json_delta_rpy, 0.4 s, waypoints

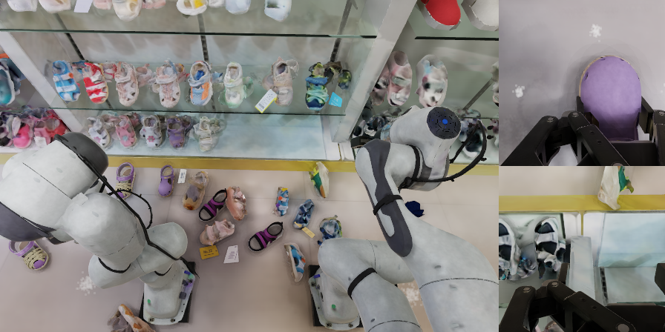R 347 -364 405, 48 0 -87, 1 100 0, 88. L 118 534 22, -28 0 -96, 3 100 -1, 54. Camera -192 9 1108, 54 1 -84, 3 -100 0

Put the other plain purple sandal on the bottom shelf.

{"left": {"position": {"x": 17.2, "y": 1.3, "z": 97.3}, "rotation": {"roll": 0.1, "pitch": -0.9, "yaw": -0.3}, "grip": 0.17}}
